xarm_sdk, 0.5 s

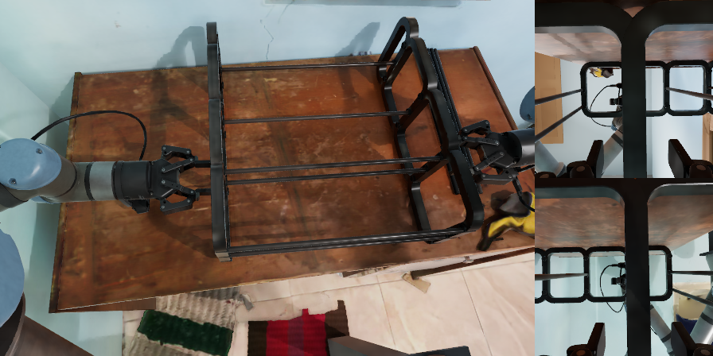R 445 -402 144, 1 99 -17, -100 1 0, 56. L 459 98 123, -2 -99 -10, 100 -2 0, 56. Camera 207 42 728, 37 -9 -93, -12 -99 5
right.set_servo_cartesian([445.1, -401.8, 143.9, 178.4, 80.3, -92.1])
right.set_gripper_position(544)
left.set_servo_cartesian([459.4, 98.4, 123.3, 178.7, 84.0, 87.8])
left.set_gripper_position(548)

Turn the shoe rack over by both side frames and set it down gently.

right.set_servo_cartesian([445.2, -392.9, 137.0, 178.1, 83.6, -92.5])
right.set_gripper_position(424)
left.set_servo_cartesian([458.7, 90.6, 120.4, 177.8, 85.7, 86.9])
left.set_gripper_position(424)
